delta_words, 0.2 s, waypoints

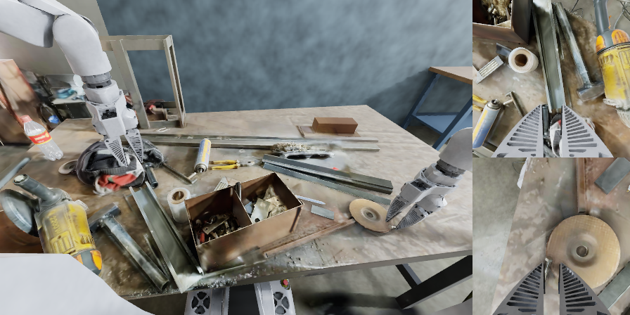R 555 592 373, -11 99 -5, -34 1 94, 26. L -325 386 463, -3 100 5, -87 0 -49, 34. Base. Camera 620, 0 63 78, 100 -1 0

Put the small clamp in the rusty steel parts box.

R down 1 away 1 tipaway 0 close 25 L right 0 tipaway 0 open 2 B500500500
